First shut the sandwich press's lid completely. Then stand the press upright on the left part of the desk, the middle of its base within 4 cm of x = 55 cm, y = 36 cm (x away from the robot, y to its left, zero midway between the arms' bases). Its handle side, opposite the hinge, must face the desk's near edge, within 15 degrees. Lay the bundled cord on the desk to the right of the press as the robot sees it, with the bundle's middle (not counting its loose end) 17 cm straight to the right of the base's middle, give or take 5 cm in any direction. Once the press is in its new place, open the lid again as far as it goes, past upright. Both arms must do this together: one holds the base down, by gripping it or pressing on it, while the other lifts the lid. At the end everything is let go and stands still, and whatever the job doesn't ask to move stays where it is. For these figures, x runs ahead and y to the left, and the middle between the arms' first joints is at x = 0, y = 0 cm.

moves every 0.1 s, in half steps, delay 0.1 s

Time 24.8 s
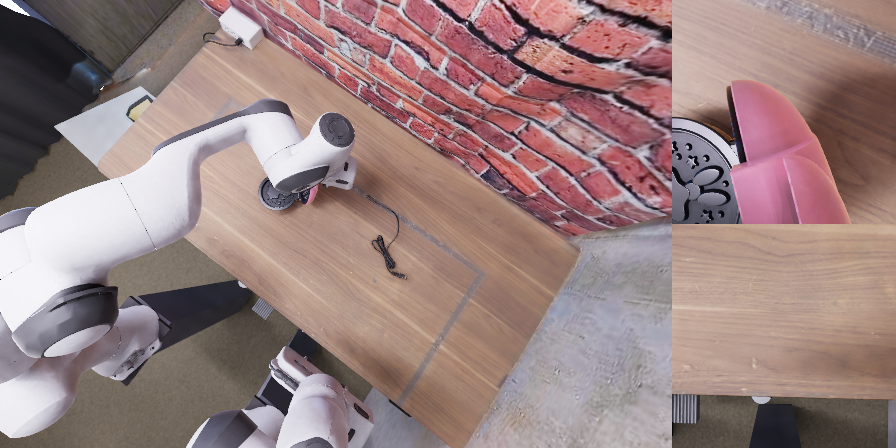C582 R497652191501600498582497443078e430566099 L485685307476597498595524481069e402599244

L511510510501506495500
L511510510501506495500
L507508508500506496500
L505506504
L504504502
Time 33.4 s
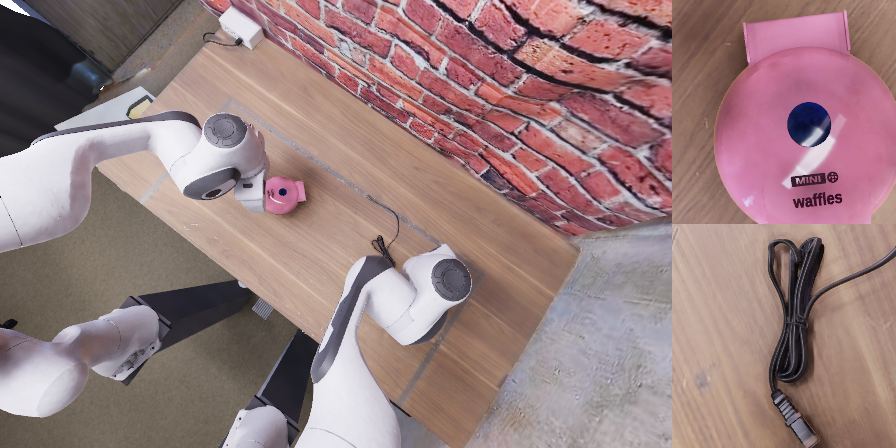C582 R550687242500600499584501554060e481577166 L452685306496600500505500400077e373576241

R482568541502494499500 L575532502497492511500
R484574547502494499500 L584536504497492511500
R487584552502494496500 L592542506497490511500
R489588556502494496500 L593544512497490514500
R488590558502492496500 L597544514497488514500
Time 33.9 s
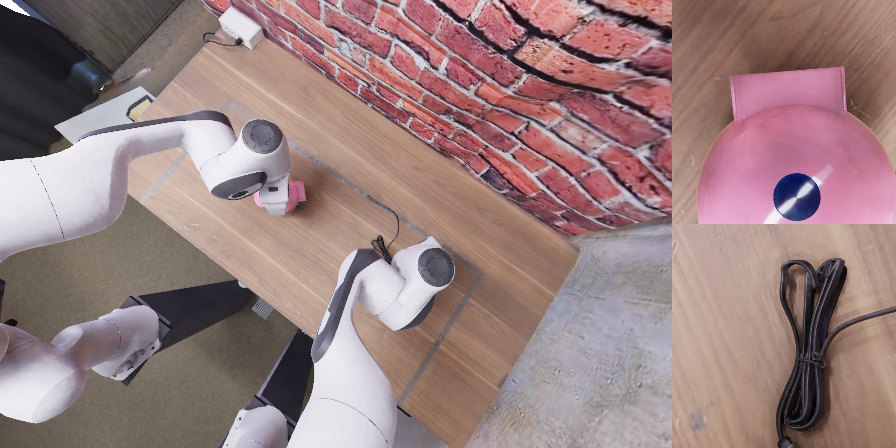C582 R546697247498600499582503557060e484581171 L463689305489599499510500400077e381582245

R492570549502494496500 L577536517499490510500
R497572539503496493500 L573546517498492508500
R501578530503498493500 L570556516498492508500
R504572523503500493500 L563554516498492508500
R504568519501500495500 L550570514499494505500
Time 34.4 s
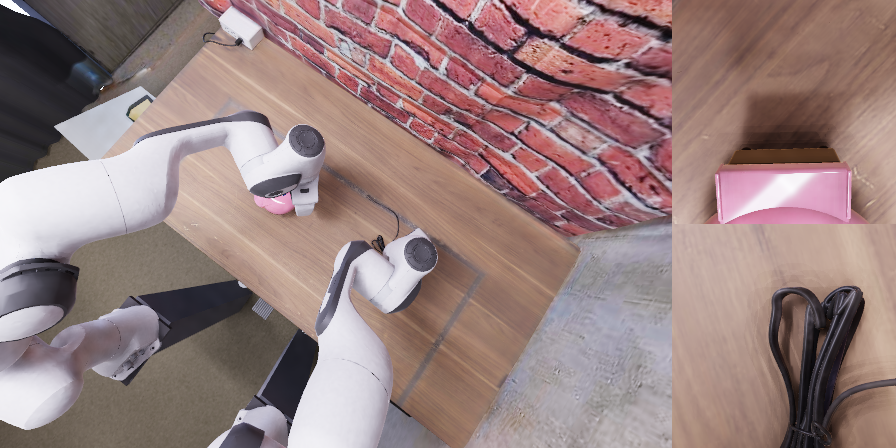C582 R543711253497600499580503559060e487589178 L476697306481598497515500401077e392595250

R506560518503500493500 L538580512
R506544518503500493500 L525570511
R505540516503500493500 L513562511
R504536514503500493500 L509552511
R505528513503500493500 L511534510501500495500
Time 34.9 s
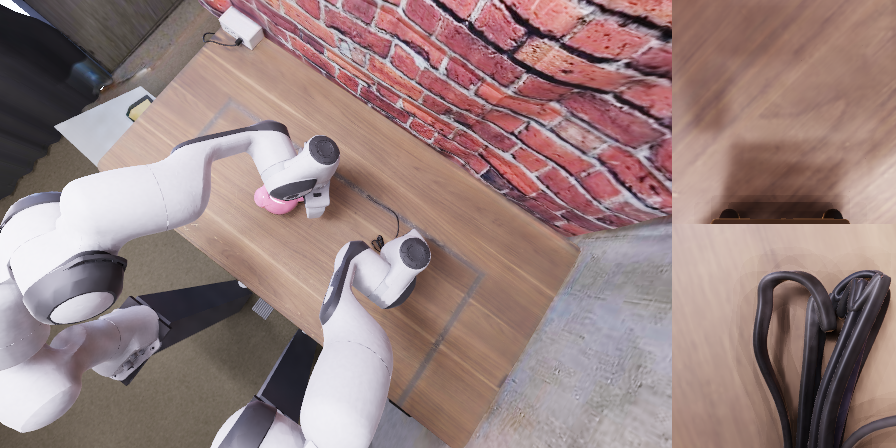C582 R543721253497600499580503560060e490595181 L479711306476597496517500402077e399606253

R504520511503500493500 L506526506502500492500
R504512511503500493500 L502522503502500492500
R504506511503500493500 L502516503502500492500
R504504511503500493500 L496516500502500492500
R504506511501500495500 L493516497500500493500
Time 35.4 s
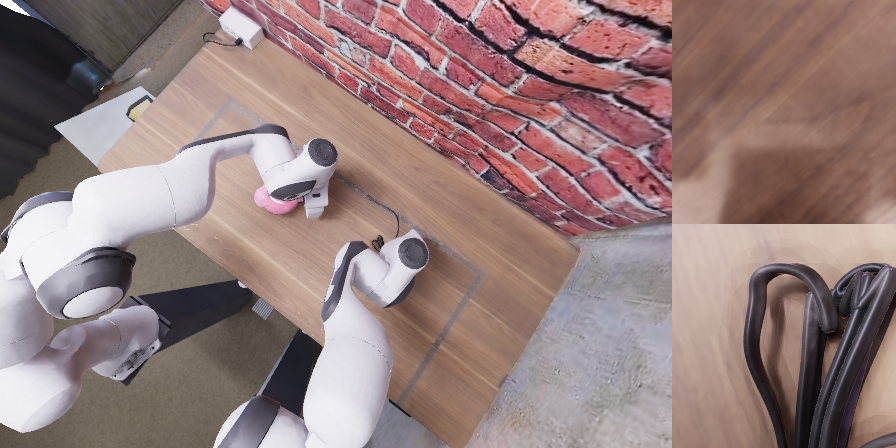C582 R543723253498600499580502560060e490597182 L478715307477597496518500402077e399609254

R501506509 L491516496500500493500
R501506506 L493514497500500493500
R501504502 L492514498500500493500
L491512496500500493500
R505500497 L489514497502500492500
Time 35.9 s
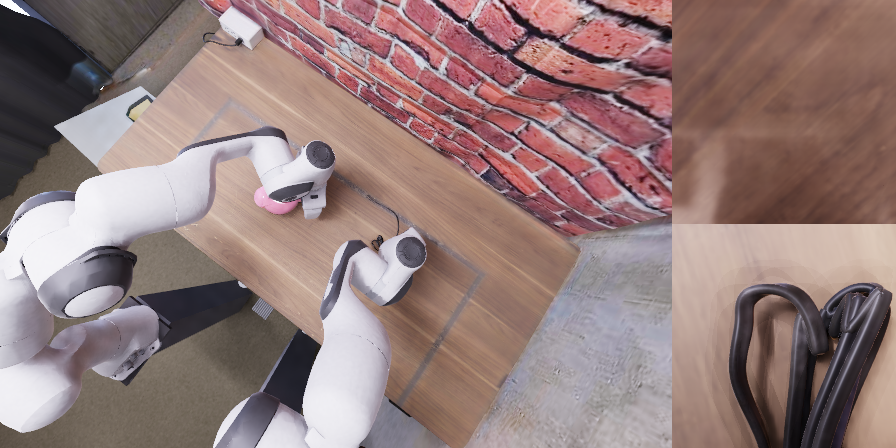C582 R543723255499600500580501560060e490598183 L476718307476597496518500402077e399609254

R505498497 L492510498502500492500
R503498498 L496506498500500493500
L498500497500500493500
L501498497500500493500
L501498497500500493500
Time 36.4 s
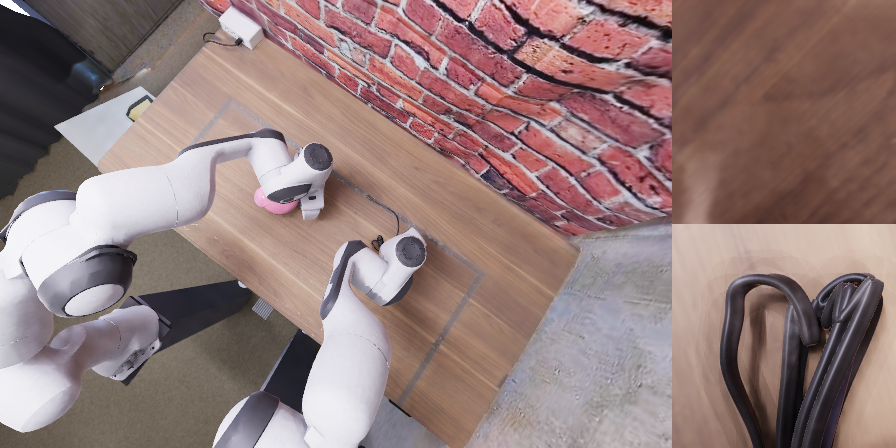C582 R544723255500600500580500560060e490598183 L475720306476597496518500402077e399609254

L501498497500500493500
L499496498500500493500
L498494497
L498492497
L499490494
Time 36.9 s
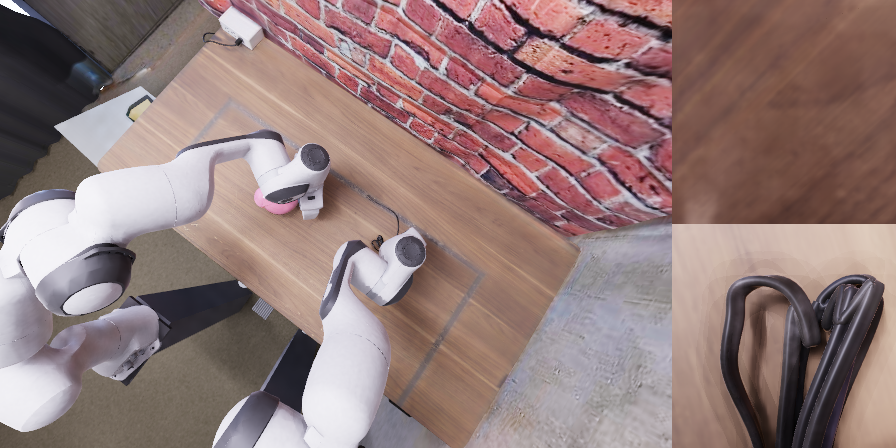C582 R544723255500600500580500560060e490598183 L475720307479598497518500402077e398608254

L500492496
L501496497
hold
hold
hold
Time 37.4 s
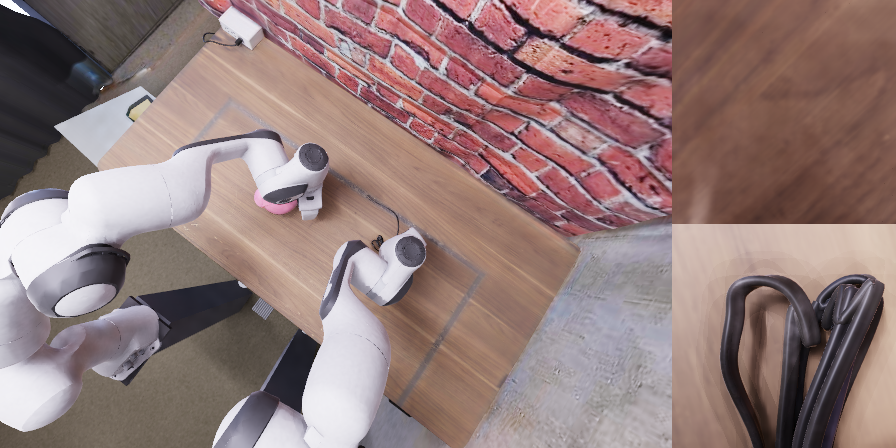C582 R544723255500600500580500560060e490598183 L475719306480598497518500402077e397607254

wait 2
R499500498500500500460 L503502501500500500460
R499500498500500500460 L503502501500500500460
R499500498500500500460 L503502501500500500460
R499500498500500500478 L503502501500500500460
R499500498500500500478 L503502501500500500460
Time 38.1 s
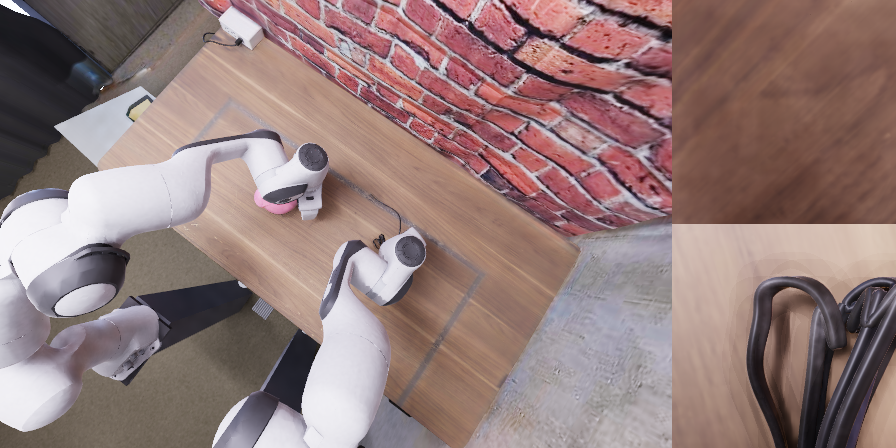C582 R544723255500600499580500560022e490597183 L474719306480598497518500402063e397607254

R501500497500500500478
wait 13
R500488500 L503490501
R500474500 L503476501
R492448502 L501444502
R484422507 L501412502
R451424520501510502490 L478400511498494501490
R425434531501522502490 L455394518499486503490
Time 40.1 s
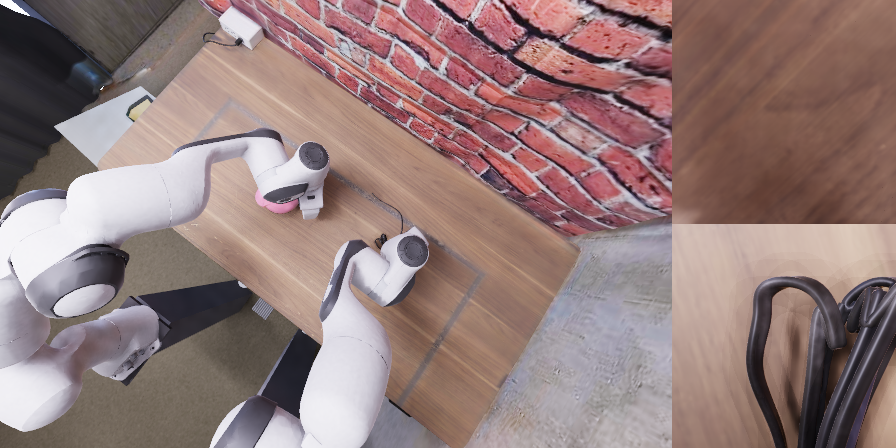C582 R544719255501600500581500559022e488596182 L476716307481598497518501402063e397606254

R413454533501524502490 L440402520498484504490
R401474538499526503490 L415426525496478505490
R401484538499528503490 L397446526497472507490
R401486538499528503490 L385462526497468507490
R428486527501522502490 L406466514497476507490
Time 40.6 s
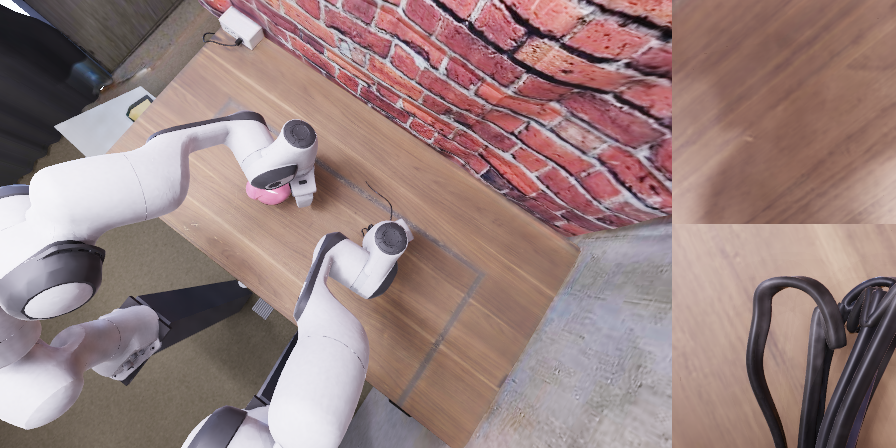C582 R530714262501600500588500547022e482591182 L469708314483598495529500404063e392601255

R429484529501522502490 L408466513499474505490
R428482531501526502490 L410464516499472503490
R418482537501528502490 L401464522501468502490
R430484530502522503490 L418462514501476502490
R424484533502522503490 L412464517501474502490
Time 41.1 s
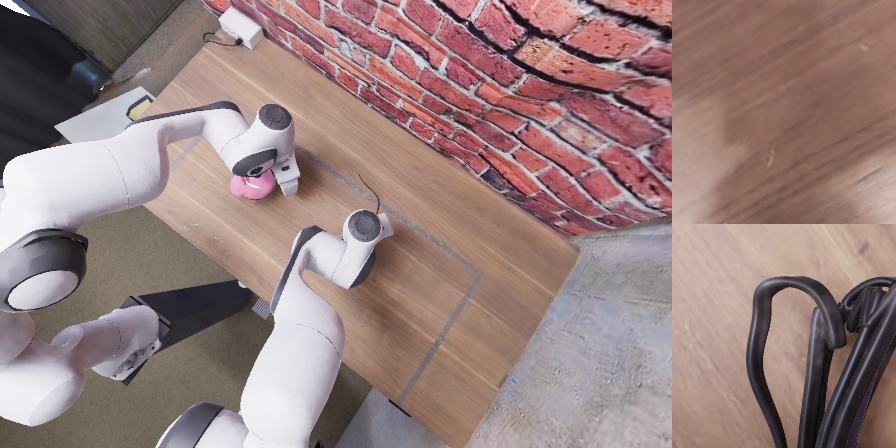C582 R517714268501600499594499534022e476591185 L455709321482598490545499411063e387598257

R420484534502526503490 L409464519501472502490
R413484538502530503490 L402464523501468502490
R428484531502522503490 L418464514501474502490
R425484535502522503490 L414464516501474502490
R423484539502526503490 L412464517501472502490
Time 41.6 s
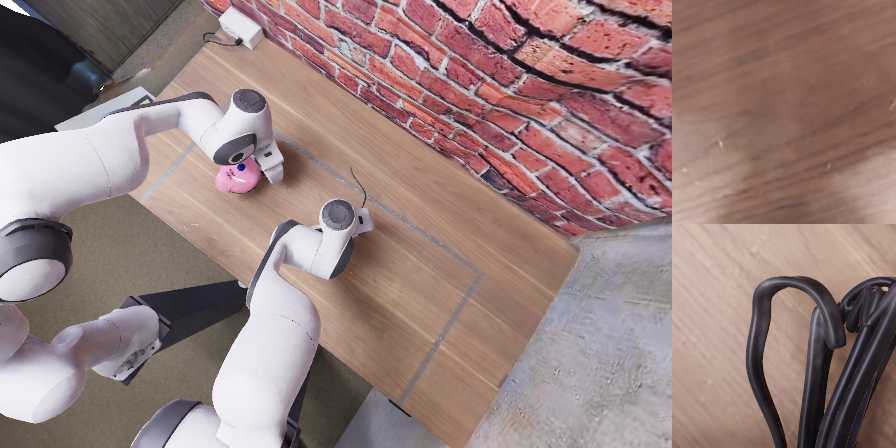C582 R504714273502600499598499521022e469591187 L442709328483598487559500419063e382596258

R414484544502530503490 L404466522500468500490
R430484539502522503490 L419466513500474500490
R426484544502522503490 L418466514500474500490
R423486546500526504490 L418468514500472500490
R415488553500530504490 L412468517501468502490
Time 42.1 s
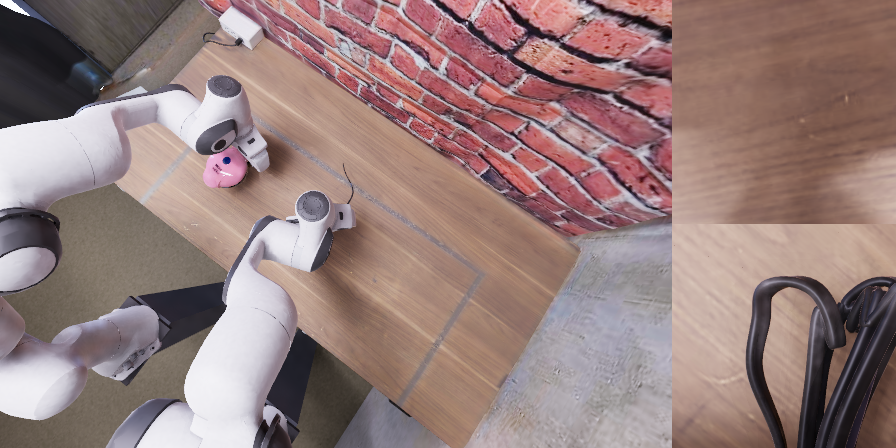C582 R490713279502600500600498505022e463591189 L428709335486598485572500430063e377595260

R433490544500522504490 L431466509501476502490
R428494547500522504490 L441474503500482500490
R426498551500526504490 L454482497500484500490
R415500557500530504490 L459488494500486500490
R432502550500522504490 L467486492500488500490
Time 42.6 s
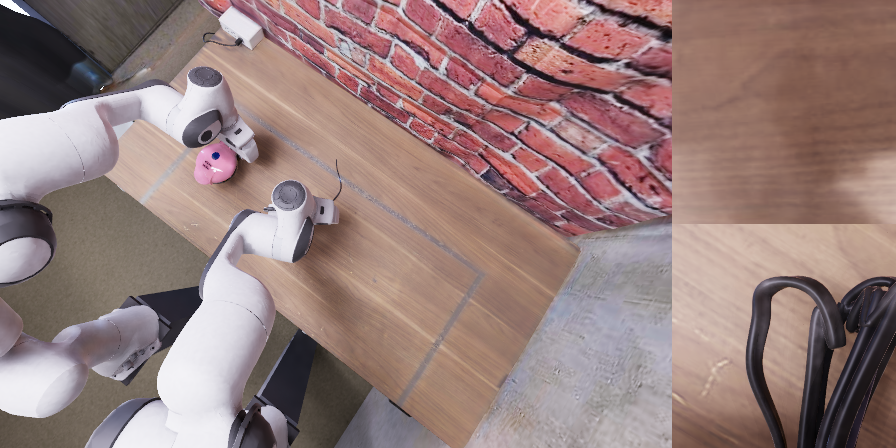C582 R479711284502600500600498492022e458591191 L420710339487598483579500438063e374595261

R426502551500522504490 L473498490500492500490
R422502553500526504490 L478508490500494500490
R414500558500530504490 L480518491
R429500549500522504490 L483512491
R423500550500522504490 L483508491
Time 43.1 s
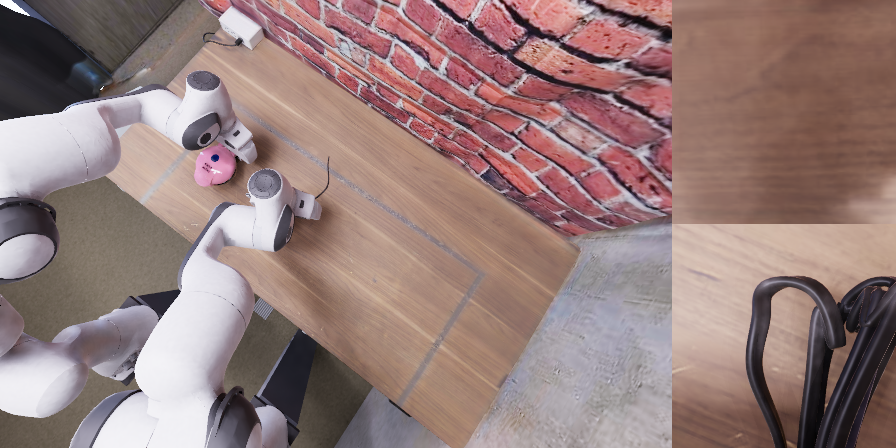C582 R466711290502600500597498477022e452594193 L418714339487598483580500440063e374597262

R420502553500524504490 L484502493
R411500558499528505490 L484500496
R429502549499522505490 L485492498
R427508550500522504490 L485492498
R433512547500524504490 L486490497
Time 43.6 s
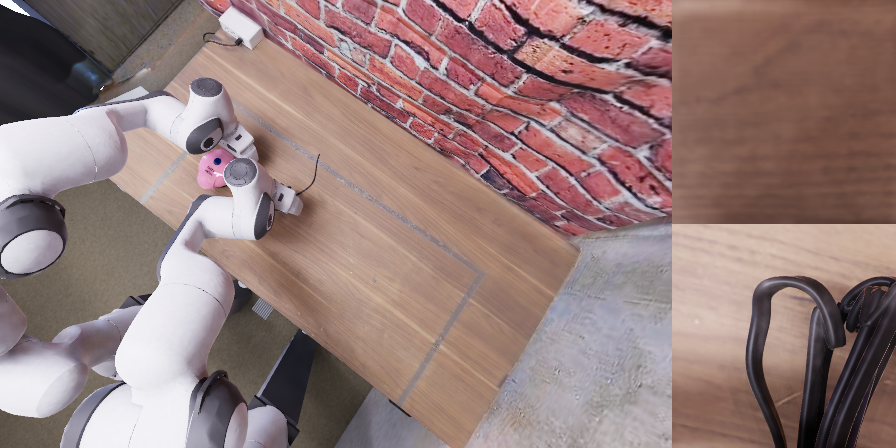C582 R453711296502600500593498465022e446598195 L418719338488598483581500441063e374599264

R441512542500520504490 L487488498
R453524535499514505490 L487492498
R465532530499508505490 L487494498
R473538525499506505490 L487494498
R478530522500504504490 L487496498
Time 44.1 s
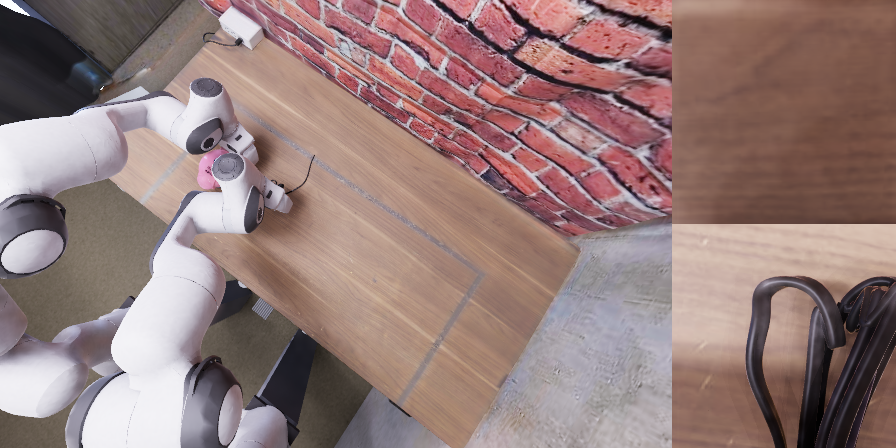C582 R447716300502600499590498457022e443603198 L418719338488598483581500441063e374599264

R480524521500504504490 L487496498
R480518521501502506490 L487496498
R480518521503502505490 L487496498
R480514521503502505490 L487496498
R480516521503502505490 L487496498
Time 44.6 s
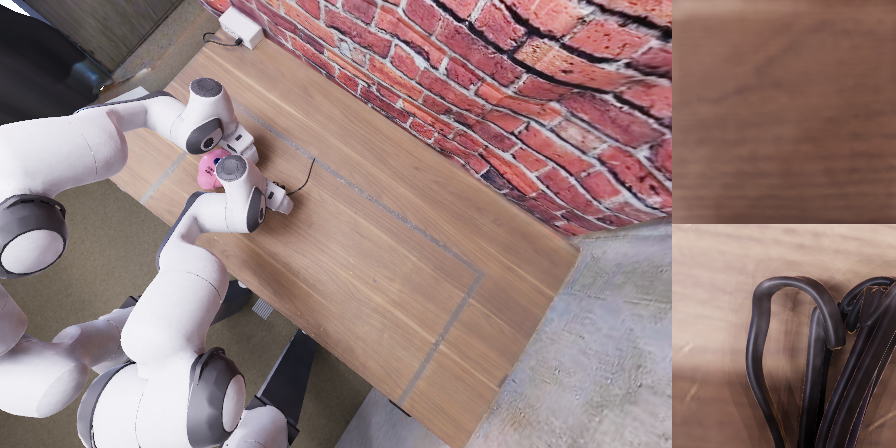C582 R447720300503600498590497456022e443606200 L417719339488598483581500441063e374599264

R480516521504502507490 L489496497
R480516521504502507490 L490496494
R480514521504502507490 L490496494
R479510524504502507490 L491496493
R479506524506502506490 L494496494
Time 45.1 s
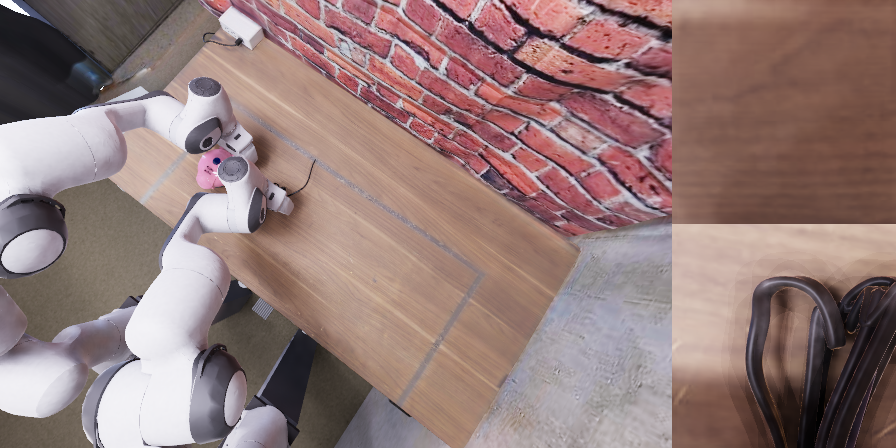C582 R447722299503600497590496456022e443608200 L416719339488598483582500442063e374599264

R479502524506502506490 L496496493
R480502521506502506490 L499496494
R480502521504502507490 L501496495
R482502517503502505490 L502496496
R487502513 L503496498
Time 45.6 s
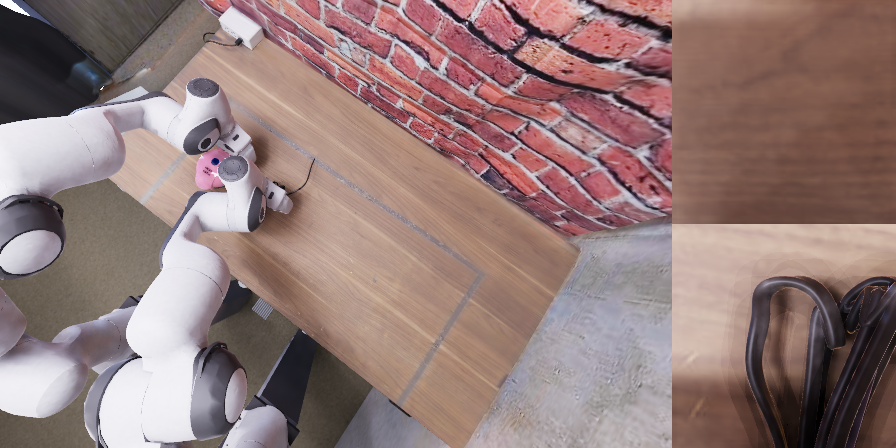C582 R445722301501600499589498455022e442609201 L415719338488598483582500442063e374598263

R492502507 L503496498
L504496500
L504496500
L503496501
L503496501
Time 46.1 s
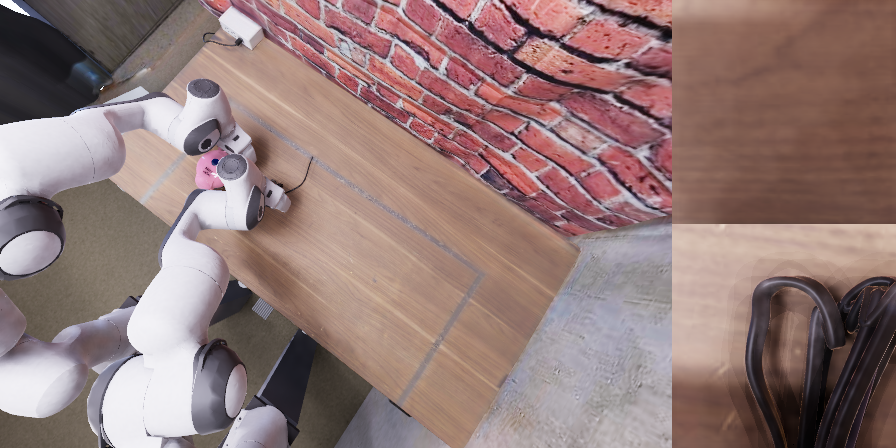C582 R444723303500600500589500455022e442610201 L416719338487598483581500442063e374598263

L501496502
R502498496 L501496502
L499496503
L499496503
L499496503
L499496503
R502498496500500500523 L499496503500500500515
R502498496500500500523 L499496503500500500515
R501498497500500500522 L499496503500500500515
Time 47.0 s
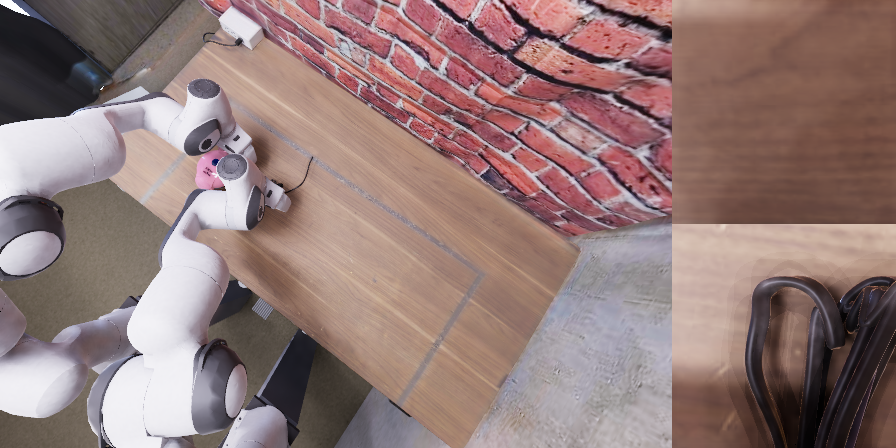C582 R444723303500600500589500455032e442610201 L416719338487598483581501442069e374598263

hold
L499510498
L498516497
L500516496
L499516498
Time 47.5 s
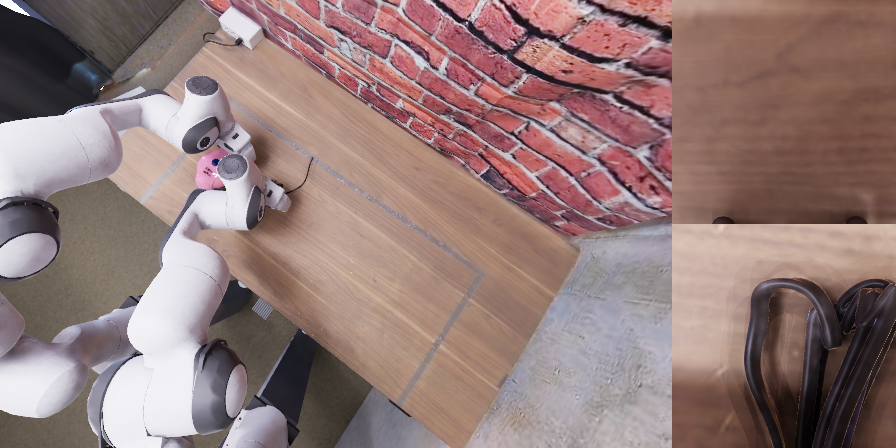C582 R444723303500600500589500455044e442610201 L416717338487598484581501442078e374597262

R501486497 L501500502
R501472497 L506484506
R497446502503498501533 L510444513
R493424504503494501533 L516406519
R491434501509486504519 L510384508502500496500
